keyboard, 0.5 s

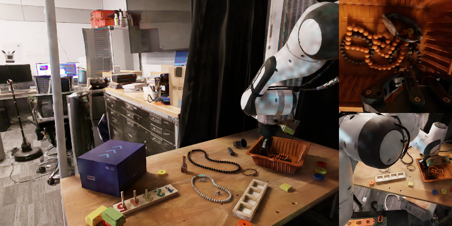R 398 438 872, 2 100 -1, -58 0 -82, 6. Camera 466, -1 25 97, 100 3 0

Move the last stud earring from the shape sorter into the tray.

> w1 z15
